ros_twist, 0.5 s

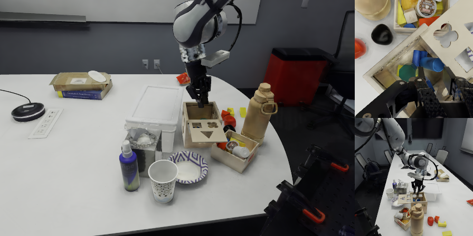R 591 -57 185, -33 -4 -94, -14 99 0, 31. Camera 166 518 592, 58 -59 -56, -70 -71 3

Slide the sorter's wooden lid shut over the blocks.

twist: {linear: {x: -0.177, y: 0.152, z: -0.004}, angular: {x: 0.23, y: -0.44, z: 0.98}}
gripper: {position: 0.000}
